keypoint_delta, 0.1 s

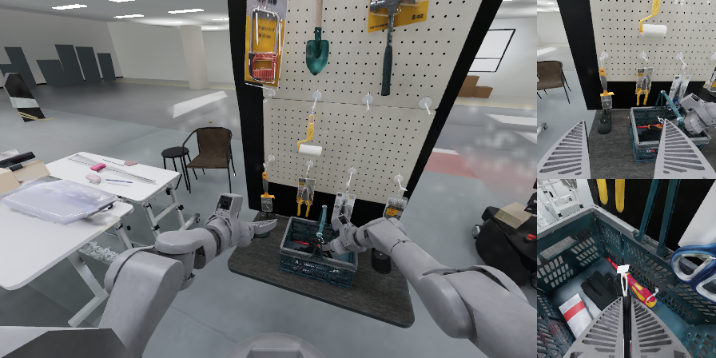R 249 731 677, -27 79 56, 90 0 44, 9. L -42 445 532, 34 44 83, 93 -2 -37, 119. Base. Camera 821, 0 50 87, 100 0 0

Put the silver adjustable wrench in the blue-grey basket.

R500500500509501504492501495 L500500500495500502504500498 B500500500
